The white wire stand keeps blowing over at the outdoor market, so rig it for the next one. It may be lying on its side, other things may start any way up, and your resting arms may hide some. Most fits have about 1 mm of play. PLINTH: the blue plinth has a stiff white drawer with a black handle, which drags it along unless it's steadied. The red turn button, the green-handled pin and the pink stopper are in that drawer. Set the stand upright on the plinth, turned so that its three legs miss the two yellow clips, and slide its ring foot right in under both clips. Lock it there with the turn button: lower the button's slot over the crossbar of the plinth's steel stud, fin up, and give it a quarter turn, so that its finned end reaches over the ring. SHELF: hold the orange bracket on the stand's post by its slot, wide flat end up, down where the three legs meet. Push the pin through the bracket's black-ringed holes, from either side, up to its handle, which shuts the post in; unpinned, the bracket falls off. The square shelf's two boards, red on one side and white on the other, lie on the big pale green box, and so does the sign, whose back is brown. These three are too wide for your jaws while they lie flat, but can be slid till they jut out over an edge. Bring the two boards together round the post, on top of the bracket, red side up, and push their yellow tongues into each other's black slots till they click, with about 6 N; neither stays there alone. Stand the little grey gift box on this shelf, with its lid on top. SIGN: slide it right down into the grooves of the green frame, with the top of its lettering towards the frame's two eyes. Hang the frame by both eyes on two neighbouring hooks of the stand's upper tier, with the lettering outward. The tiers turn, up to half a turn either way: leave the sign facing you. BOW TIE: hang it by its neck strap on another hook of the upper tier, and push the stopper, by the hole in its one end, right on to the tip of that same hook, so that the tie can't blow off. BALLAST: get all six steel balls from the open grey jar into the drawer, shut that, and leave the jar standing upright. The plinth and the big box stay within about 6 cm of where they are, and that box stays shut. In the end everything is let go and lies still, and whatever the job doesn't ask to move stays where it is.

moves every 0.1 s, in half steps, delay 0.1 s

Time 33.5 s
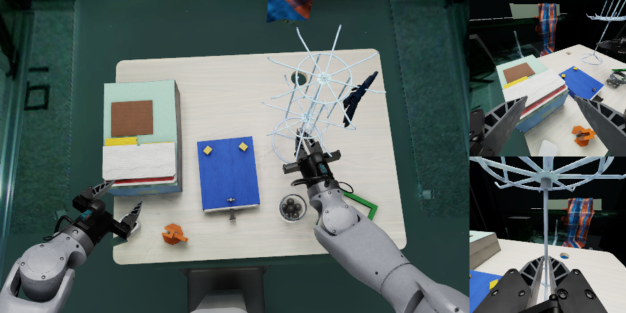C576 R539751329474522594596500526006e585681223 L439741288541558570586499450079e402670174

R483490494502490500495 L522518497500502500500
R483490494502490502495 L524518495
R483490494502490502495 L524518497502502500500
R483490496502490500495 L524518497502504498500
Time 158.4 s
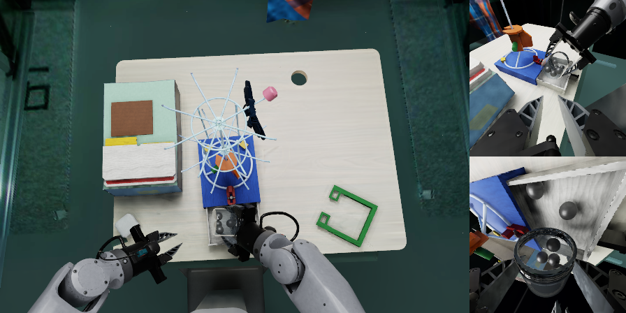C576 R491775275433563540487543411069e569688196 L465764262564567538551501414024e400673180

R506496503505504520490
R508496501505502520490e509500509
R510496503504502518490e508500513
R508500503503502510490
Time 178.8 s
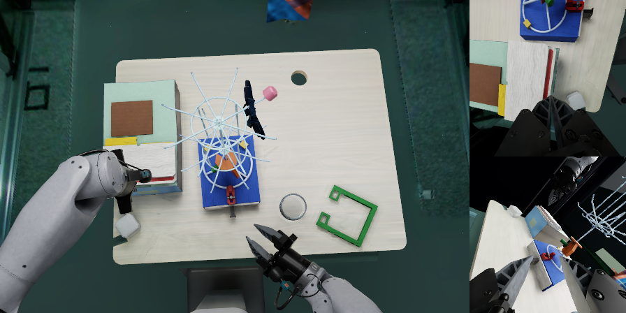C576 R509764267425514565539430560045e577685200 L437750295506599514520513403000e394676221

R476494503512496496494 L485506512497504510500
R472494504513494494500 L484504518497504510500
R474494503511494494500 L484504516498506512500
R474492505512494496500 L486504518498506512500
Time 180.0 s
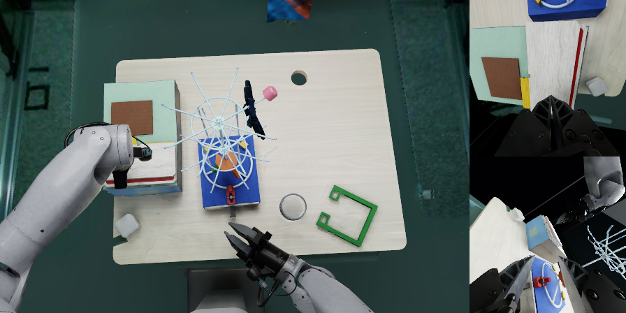C576 R494761269419506559526414545039e572688205 L431750309488598513510514402000e397674237

R481498507508496497500 L506508517499502504500
R481496509508496497500 L505508522499502506500e512492533
R481496507510496497500 L507508521497502504500e513488537
R479496509510496497500 L503506526497502506500
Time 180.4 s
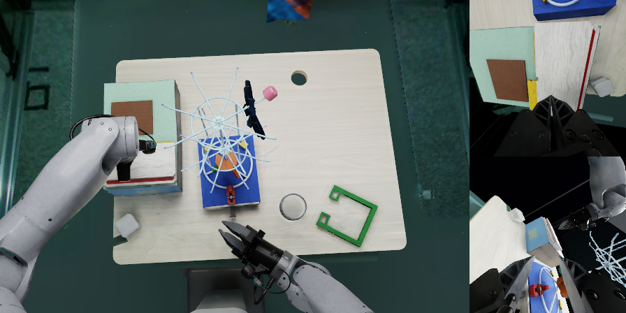C576 R490761270418505556521411539039e571689207 L432751314485598513508514401000e400673243

R479496509508496497500 L505506526499502506500
R479496509510496497500 L507508523
R484498504508496497500 L504508516497502504500
R481498509508496497500 L503506510
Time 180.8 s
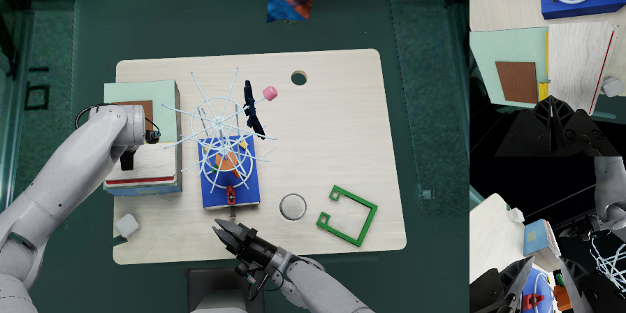C576 R486760272416504554519408535039e569690208 L432751320482597513507515401000e403672248

R477498511510496497500 L505506505
R474496514510496497500 L503506506e502488518
R474496514512496496500 L503506506498502502500e502486518
R474498514512494496500 L495504509499502506500
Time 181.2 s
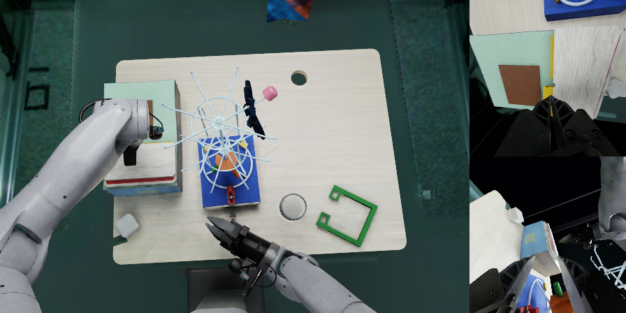C576 R481759273415502552515405529039e567691211 L434752322482597513506514401000e405671251

R472498514510494497500 L499506506
R483498510508498497500 L502506502
R483498510508498497500 L500506500
R479500513508496497500 L500506502498500502500
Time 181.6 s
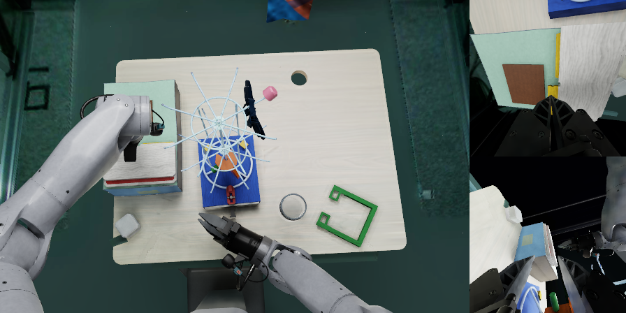C576 R476759276413502549511403522039e563693214 L433752324480597513505514401000e407670253

R474496518510496497500 L503506506
R474498518510496497500 L503506506499502504500e506488517
R474498516510494497500e488504530 L503506506e506486517
R476498517510496497500e489502528 L499504506
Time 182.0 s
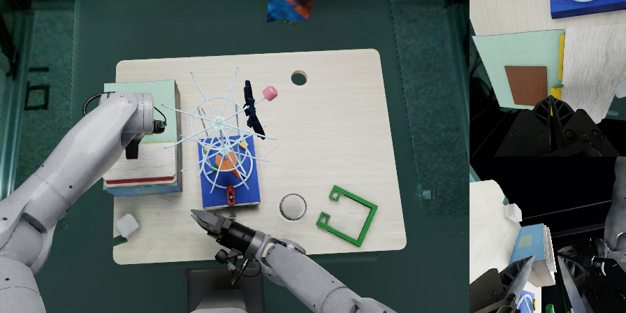C576 R472759278412501547508402517039e561694217 L434752326479597513504515401000e408669255

R478498517510496497500 L501506504
R485498510506496497500 L502506500
R487498510504498497491 L502506500496500503500
R485500510506498497491 L500506500
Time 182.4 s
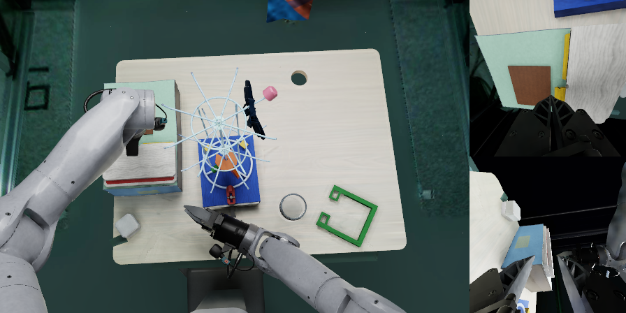C576 R468759281411500545506401512037e558694221 L434752328478597513504515401000e409669257

R483500510506496497500 L500504500
R485498510506496499500 L500506500
R487500510506498499500 L502506500498502502500
R489500508504498497500 L502506500e501490510
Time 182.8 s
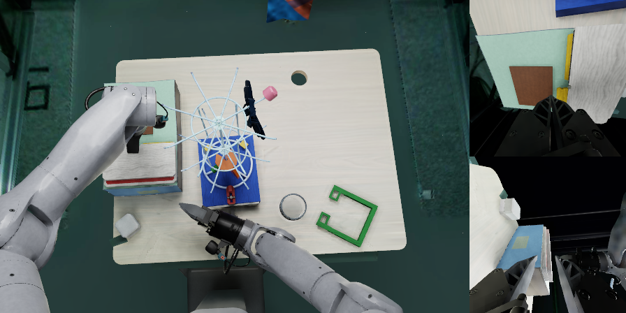C576 R465759283410500543504400507030e556695224 L434752329478597513504514401000e410668258

R489498506504498497500 L500504498e499488510
R491498505 L494502499
R491500505504498499500 L494504499
R493502505 L498506498
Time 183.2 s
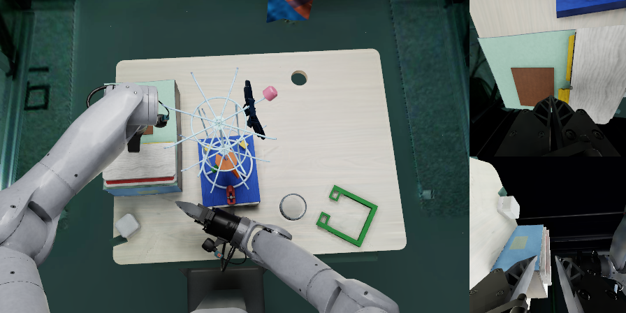C576 R463758284409500542503400505030e555695225 L434752330477596513503514401000e410667259

R493500507504498497500 L502506498
R493498507 L502506498
R493498507504498499500 L500506498498500502500
R491498505 L500506498
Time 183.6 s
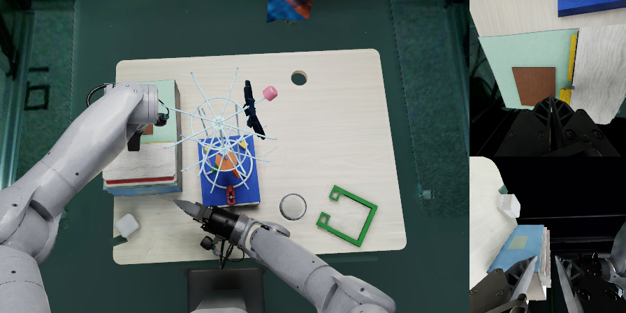C576 R461759285409500541501400503030e553695226 L434752331477596513503514401000e411667260

R491500505502498500500 L500504498
R491500505504498497500 L500504498
R493500507 L500504498
R495500505 L499506496e501492508
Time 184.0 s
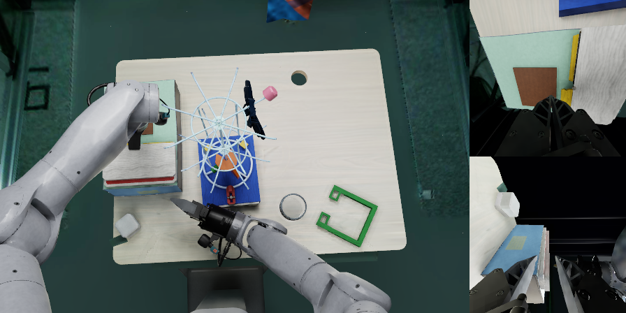C576 R459758286408500540500400501030e551695228 L434752331477596513503514401000e411666260

L499506496e501492508
L494504497
L493504495
L495504495
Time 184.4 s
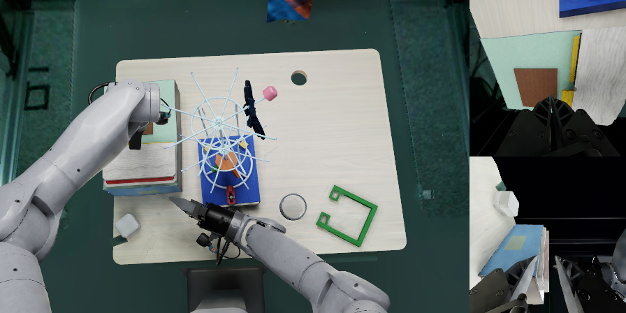C576 R459758286408500540500400501030e551695228 L435752332477596513503514401000e411666261

L497504494
L497504494
L497506492
L497506492
L499506494
L499506494
L499506492
L499504492
L499504494
L497506494
L497506492
L499506492
L499506494
L499506494
L499506492
L499506492
L501506494
L499506494
L499506492
L499504492
L499506492
L499506492
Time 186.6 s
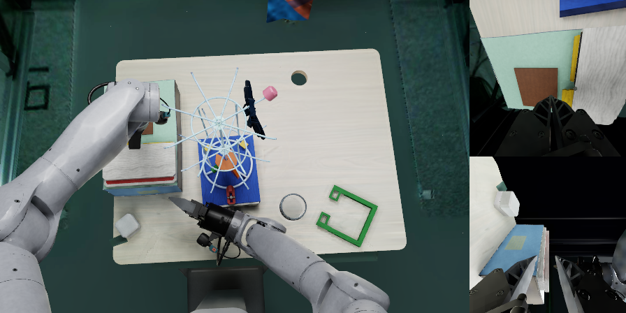C576 R459758286408500540500400501030e551695228 L434752332477596514503515401000e411666261

L499506492
L496520488496500503500
L496532484
L497542480
L499544478496500503500
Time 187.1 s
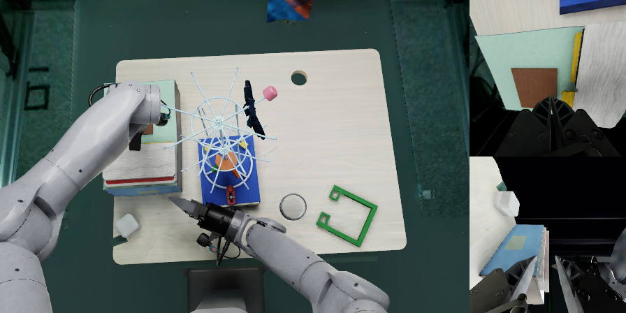C576 R459758286408500540500400501030e551695228 L434755331476596514503515401000e412666261

L501528476
L501514474
L499506464
L500508452
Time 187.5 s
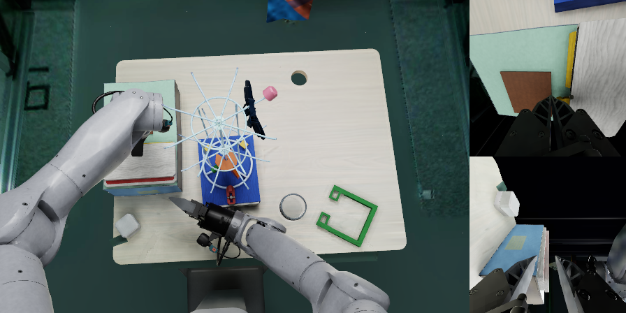C576 R459758286408500540500400501030e551695228 L434758327476596513503514401000e412668259

L500510452
L500510466
L498510468
L500512466
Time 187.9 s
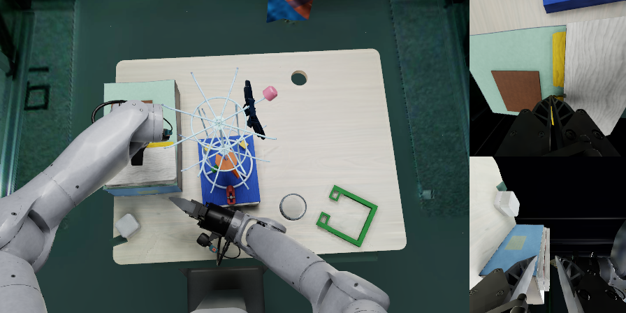C576 R459758286408500540500400501030e551695228 L435758323476596514503515401000e408669256

L500512466
L500512466
L498514468
L498514470
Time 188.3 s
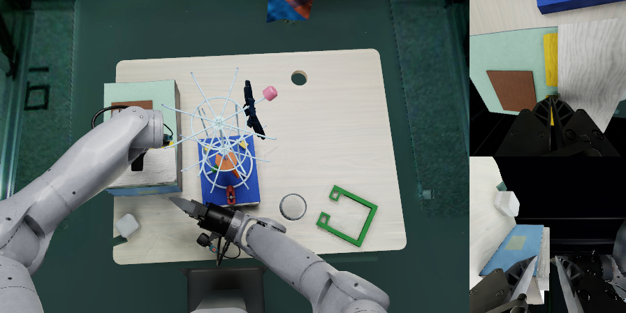C576 R459758286408500540500400501030e551695228 L435758320476596514503515401000e406669255

L498512470
L498512470494500503500
L499512474
L499514478
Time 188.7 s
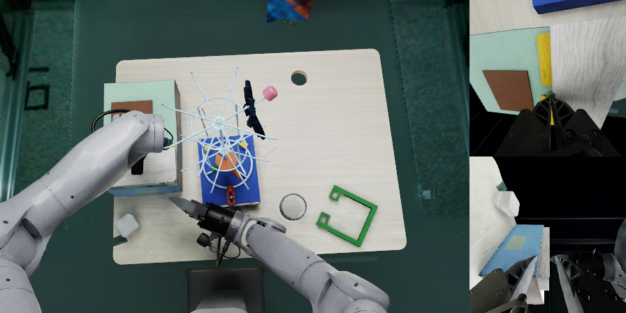C576 R459758286408500540500400501030e551695228 L435758318475596514503515401000e405669254

L497512480e501510490
L497512480
L500514482
L500512482
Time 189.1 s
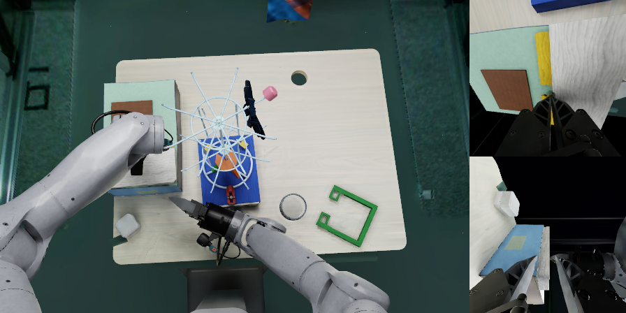C576 R459758286408500540500400501030e551695228 L435758318475596514503515401000e405669253

L500512482
L500512482
L500512482
L502510482
L502508482
L501508474
L500508470
L498510470
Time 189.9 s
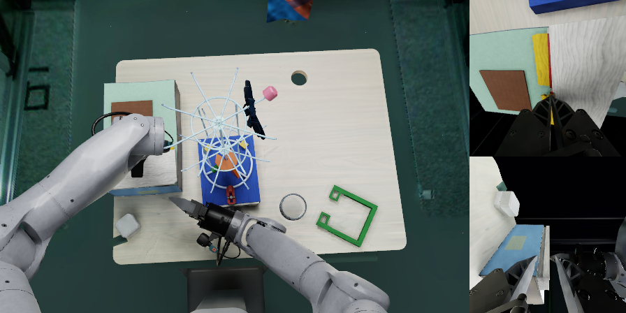C576 R459758286408500540500400501030e551695228 L435758315475596514503515401000e405669252

L498510472
L499510474
L501510474
L499508474
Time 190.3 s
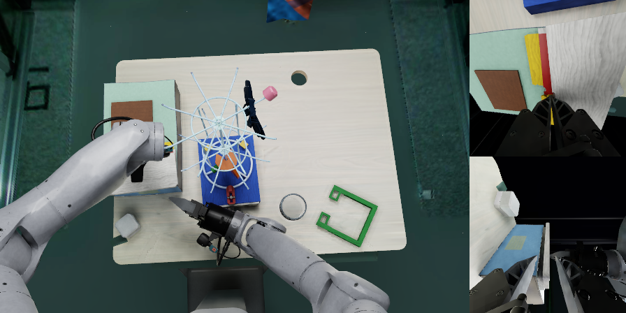C576 R459758286408500540500400501030e551695228 L435758313475596514503515401000e403669251

L499510476
L498510482
L498510484
L498508486
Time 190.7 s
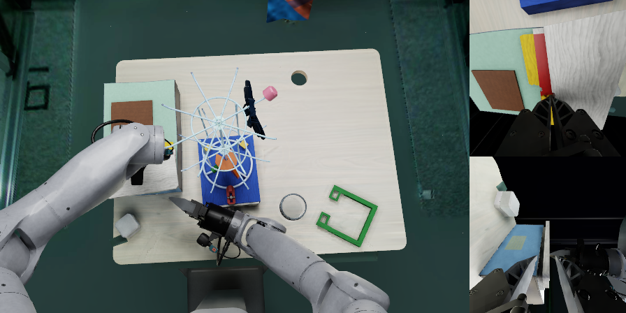C576 R459758286408500540500400501030e551695228 L435758311475596513503514401000e403669250

L498508486
L500508486
L500508486
L498508486
L498508488
L498508488
L498508488
L498508488
L498508488
L499508490
L499508490
R488500504502500500492 L501502492
R477500509502500500492 L501496496498500498500
R471496512 L502490500
R471496512 L503484506
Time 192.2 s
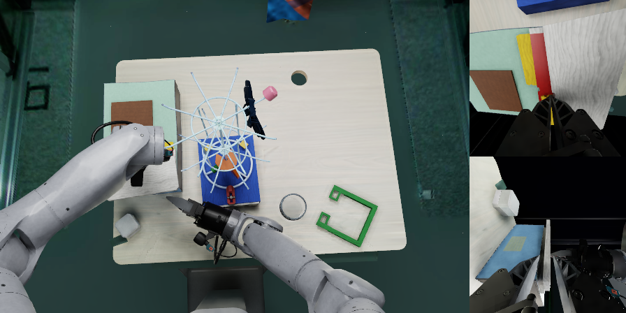C576 R456759287408500540500400500023e548695229 L435758311475596512503513401000e402669250

R471498512 L504480512502502498500
R473500510 L503484510
R475498509 L508490517501502494500
R477498509 L516496528500504488500
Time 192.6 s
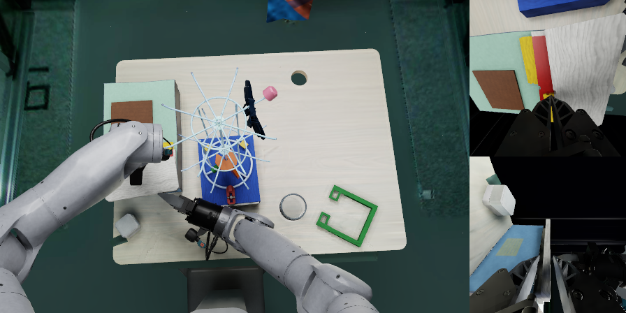C576 R451759290408500540500400500023e542695232 L436756311478597511501512401000e402668251

R475498511 L516498532502504488500
R475498511 L518498530502502488500
R479496509 L520502526500502488500
R483496506 L518502528500504488500
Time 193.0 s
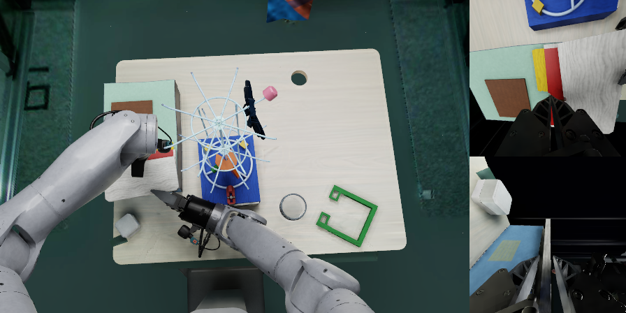C576 R447759291408500540500400500023e538694234 L439756316486598512500512401000e403669251

R487498506 L518502526500504488500
R487498506 L515500524500502488500
R487498506 L515500522501502490500
R489498506 L513500522503502492500
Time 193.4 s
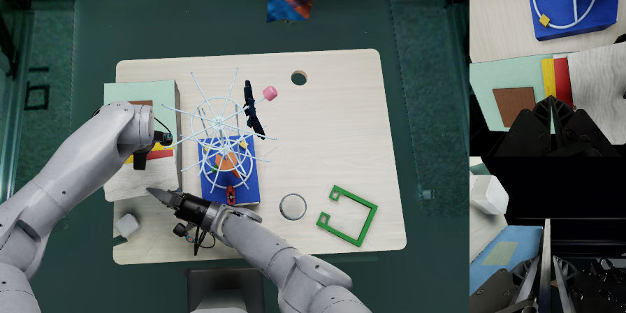C576 R444759293408500540500400500023e535694235 L443757321495599511497511401000e405670252

R492498503 L510498517503502494500
R496498501 L508502515501502494500
L510506513499502494500
L508506513501500494500
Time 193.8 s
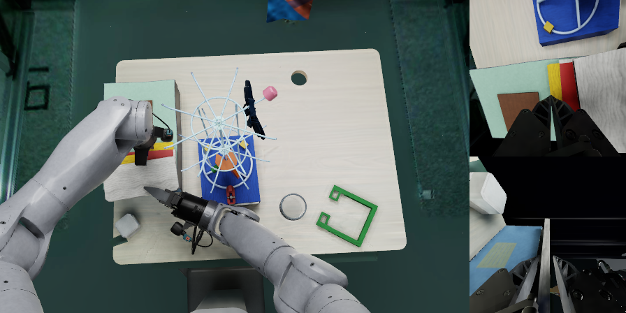C576 R443759293408500540500400500023e533693236 L445758323499599512496512401000e406670253

L508502515
L508504511501500496500
L507502509
L503502506
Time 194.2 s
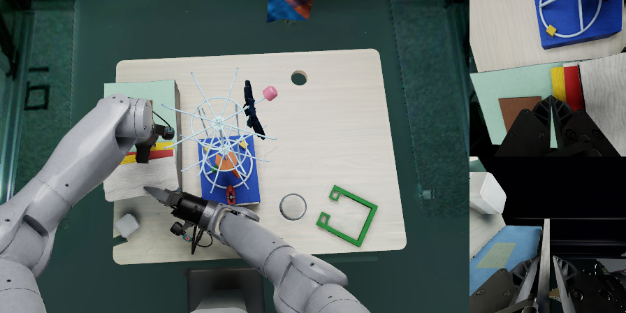C576 R443758293408500540500400500023e533693236 L446759325502599512496512401000e408671254

L503504504
L503508504
L503508504
L503508504
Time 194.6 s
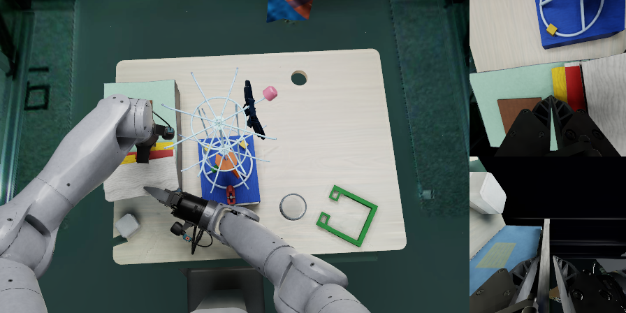C576 R443758293408500540500400500023e533693236 L446760325503599512496512401000e408671254

L503508504
L502508502
L502508502
L502508502
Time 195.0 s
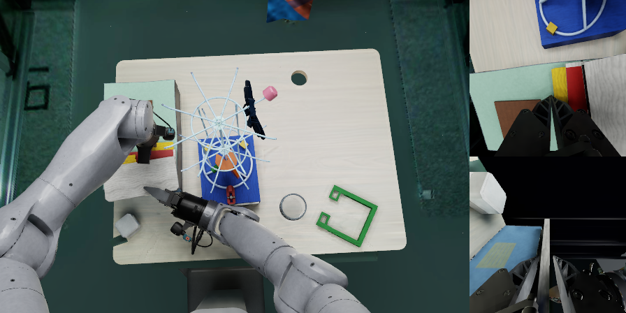C576 R443758293408500540500400500023e533693236 L446762325503599512496512401000e409672254

L502508502
L502506502
R500500500500498500477 L502504502
R500500500500498500477 L502504502
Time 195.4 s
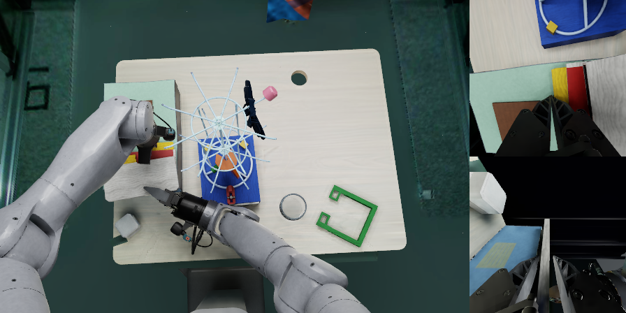C576 R443758293408500540500400500017e533693236 L446763325503599512496512401000e410672254

R500500502500500500489 L502504502
R500500502500500500489
R500500502500500500489
hold
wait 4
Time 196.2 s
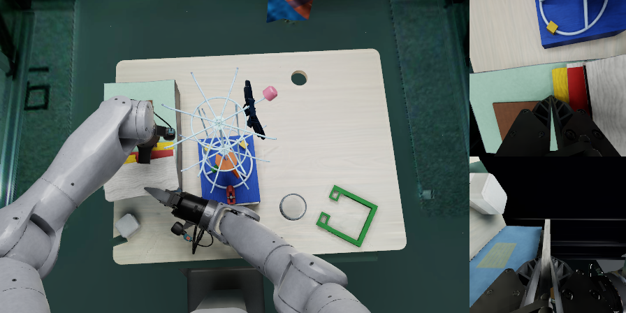C576 R443758293408500539500400500012e535693236 L446763325503599512496512401000e410672254

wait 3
R503490496 L502502500
R509480493 L502500500
R517474490
R515478490 L502500500
R519484489500500498490
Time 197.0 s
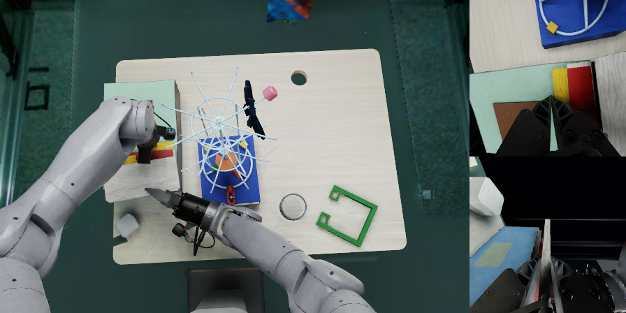C576 R445755291408500539499400500012e542695232 L446763325503599513496513401000e410672254

R525488489498498498490
R531492488
R531494488500498498490
R529492488
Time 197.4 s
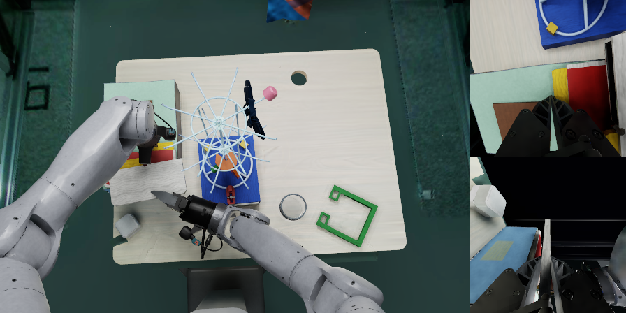C576 R450753289407503538498400501012e550695229 L446763325503599513496513401000e410672254

R529490488500498498490
R519496491
R519494491500498498490
R523492489
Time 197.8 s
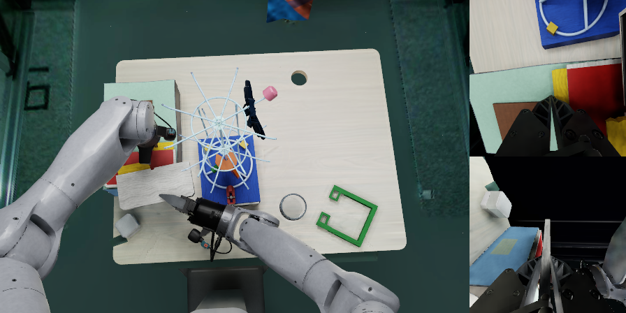C576 R454752287407504536496400501012e556694227 L446763325503599513496513401000e410672254

R527492488500498498490
R527492488498496498490
R527490488
R529492490500498498490
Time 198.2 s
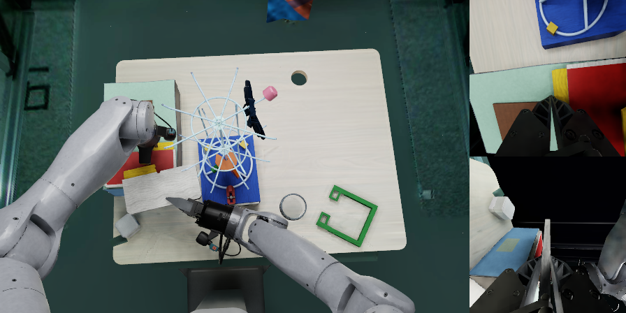C576 R460751285406506534495400502012e562692226 L446763325503599513496513401000e410672254

R529494488e536486501
R523492491500498498490e529488502
R521494487
R523490489500498498490
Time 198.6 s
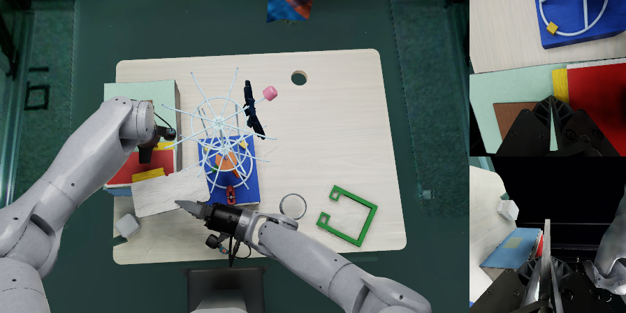C576 R464750283406508533493400502012e568691225 L446763325503599513496513401000e410672254

R526492486
R529490488500496498490
R529492488
R527492490500498498490
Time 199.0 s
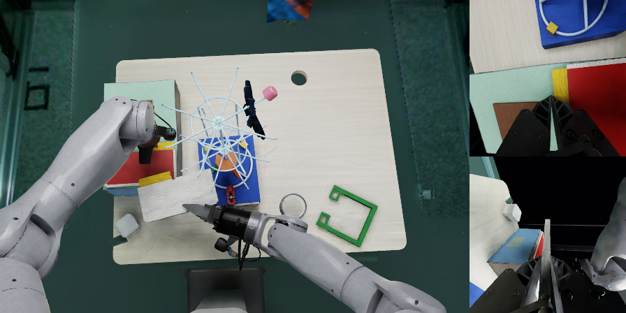C576 R470749281405510531491400502012e573688224 L446763325503599513496513401000e410672254

R526492486
R521492489498498500490
R521492489498498498490
R523490491500498498490
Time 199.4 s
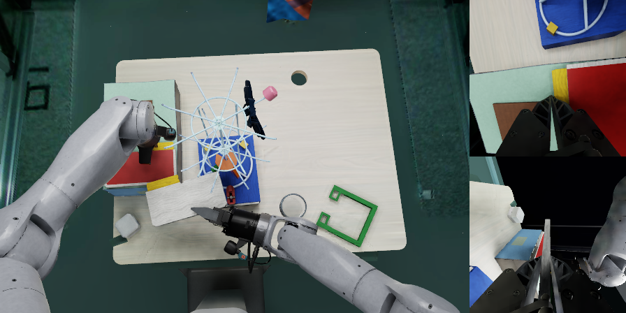C576 R475748279405511530489401503012e578686222 L446763325503599513496513401000e410672254

R529492488500496498490
R529492488
R527490488500498498490
R526492486e527480503
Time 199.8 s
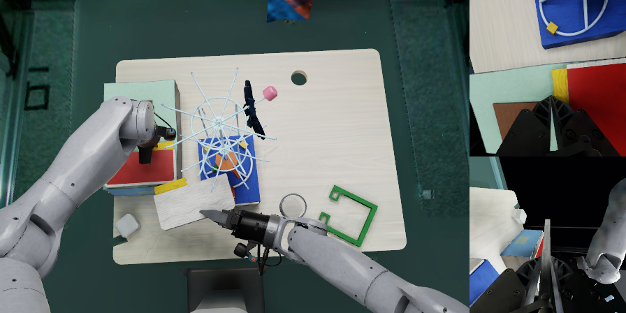C576 R480747276405513528487401503012e583683222 L446763325503599513496513401000e410672254

R525492489500498498490e525480505
R521492491
R519492493500498500490
R517492490498496500490
